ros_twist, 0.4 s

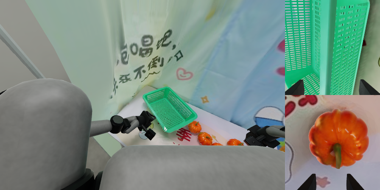R 261 -527 116, -1 1 -100, 93 37 0, 28. L 383 -2 130, 39 -71 -58, -32 49 -81, 51. Base. Camera 66 61 685, 69 0 -72, 0 -100 1

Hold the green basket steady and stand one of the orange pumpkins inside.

right_twist: {linear: {x: 0.000, y: 0.000, z: 0.000}, angular: {x: 0.00, y: -0.01, z: 0.00}}
right_gripper: {position: 0.028}
left_twist: {linear: {x: -0.003, y: -0.008, z: -0.001}, angular: {x: 0.04, y: -0.08, z: -0.12}}
left_gripper: {position: 0.050}
cmd_vel: {linear: {x: 0.000, y: 0.000}, angular: {z: 0.000}}
